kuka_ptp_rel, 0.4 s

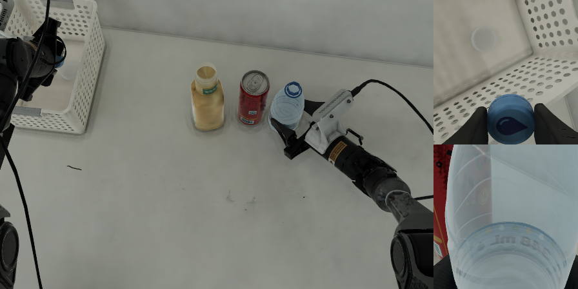R joints 10 130 -72 -55 -48 29, 507 -76 52, 63 71 -32, 75 -66 0, 63. L joints 9 109 -99 -2 54 -64, 487 373 191, 51 9 -86, 83 -32 46, 29. Camera 89 13 931, 35 5 -93, 15 -99 0

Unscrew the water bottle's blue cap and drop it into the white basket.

R: PTP_REL {A1 -0.06, A2 0.07, A3 -0.12, A4 -0.28, A5 -0.09, A6 0.29}
R: GRIP(22.7)
L: PTP_REL {A1 2.74, A2 2.40, A3 1.18, A4 0.05, A5 -3.12, A6 3.44}
L: GRIP(0.0)
